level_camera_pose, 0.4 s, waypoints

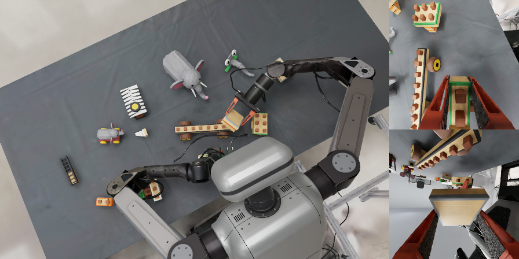R 152 1097 278, -60 39 -70, 79 13 -60, 63. L 100 1186 136, 39 87 31, 13 28 -95, 31. Camera 1281, 0 98 21, 100 0 0
R538774320440539430579513440063 L525796284539587531513528405031

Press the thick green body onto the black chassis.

R538774319440539430579513440051 L530793291547582534485545412019
